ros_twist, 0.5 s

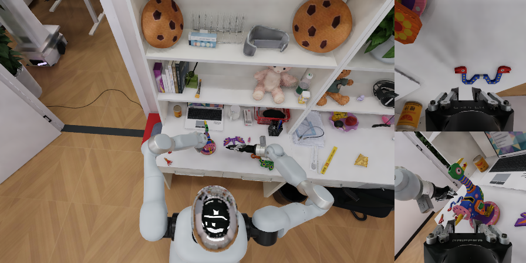R 522 -151 172, 30 87 -39, 58 -49 -65, 35. L 624 189 66, 41 47 -78, -75 66 0, 27. Camera -86 42 1442, 49 1 -87, 0 -100 -1

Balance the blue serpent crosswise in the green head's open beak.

right_twist: {linear: {x: 0.020, y: 0.007, z: -0.004}, angular: {x: 0.03, y: 0.02, z: 0.01}}
right_gripper: {position: 0.036}
left_twist: {linear: {x: 0.004, y: 0.000, z: -0.011}, angular: {x: 0.02, y: -0.02, z: 0.00}}
left_gripper: {position: 0.028}
